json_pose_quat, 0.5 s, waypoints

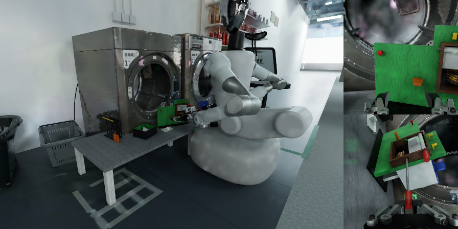R 296 -104 354, 79 57 -20, 33 -13 93, 14. L 325 208 335, 96 -15 -25, -14 -99 4, 65. Camera -569 1156 758, 67 -68 -29, -71 -70 1
{"right": {"position": [0.296, -0.104, 0.354], "rotation": [0.199, 0.452, 0.630, 0.599], "gripper": 0.014}, "left": {"position": [0.325, 0.208, 0.335], "rotation": [0.061, 0.789, -0.044, 0.609], "gripper": 0.065}}

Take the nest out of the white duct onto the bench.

{"right": {"gripper": 0.000}, "left": {"position": [0.303, 0.100, 0.329], "rotation": [0.152, 0.733, -0.170, 0.640]}}
